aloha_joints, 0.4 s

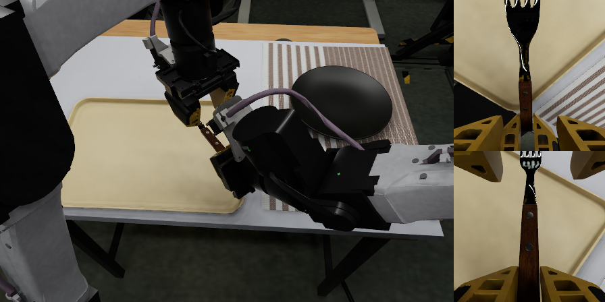R joints 63 108 63 8 17 12, 269 120 95, 60 55 -57, 68 -74 0, 15. L joints -24 109 101 -84 5 -66, 314 155 148, -6 -6 -100, 67 -74 1, 39. Camera -30 90 546, 56 5 -83, 6 -100 -2
[-0.427, 1.901, 1.759, -1.461, 0.085, -1.152, 0.41, 1.102, 1.888, 1.108, 0.133, 0.302, 0.211, 0.16]

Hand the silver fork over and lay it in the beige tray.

[-0.428, 1.895, 1.690, -1.398, 0.079, -1.154, 0.43, 1.102, 1.888, 1.104, 0.136, 0.302, 0.211, 0.00]
